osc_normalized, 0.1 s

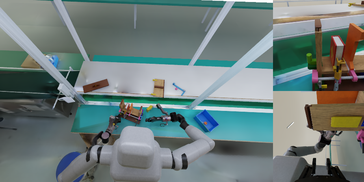R 285 -87 197, -19 98 11, -5 11 -99, 24. L 339 181 97, 87 -28 -40, -30 -95 0, 6. Camera 12 8 1196, 49 1 -87, 6 -100 2

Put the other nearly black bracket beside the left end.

[0.000, 0.000, 0.000, 0.000, 0.000, 0.000, 0.29, 0.016, -0.006, -0.001, 0.000, 0.000, 0.000, 1.00]
